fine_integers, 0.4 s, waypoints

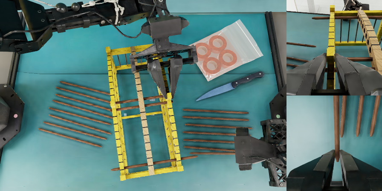R -103 -306 67, 0 -1 -100, 100 -1 0, 5. L 24 -50 191, -94 -15 -30, -15 99 -1, 9. Camera -135 6 694, 29 1 -96, 0 -100 -1
-10321,-30599,6680,22225,22094,-47,454,2439,-4995,19054,1356,-18758,1169,882

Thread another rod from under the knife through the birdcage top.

-7123,-28576,15237,20580,23841,-57,0,2429,-5001,17828,1376,-19020,1089,0
